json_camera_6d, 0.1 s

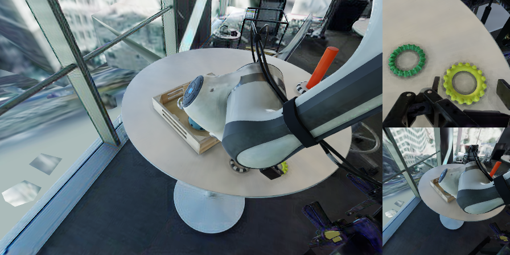R 240 95 530, 70 47 54, 4 73 -69, 80. Camera 479, 1 -69 -73
{"arm": {"position": [0.240, 0.095, 0.530], "rotation": [0.712, -0.499, -0.493, 0.035, 0.727, -0.685], "gripper": 0.080}}

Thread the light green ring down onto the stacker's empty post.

{"arm": {"position": [0.245, 0.092, 0.529], "rotation": [0.711, -0.517, -0.477, 0.070, 0.726, -0.684], "gripper": 0.080}}
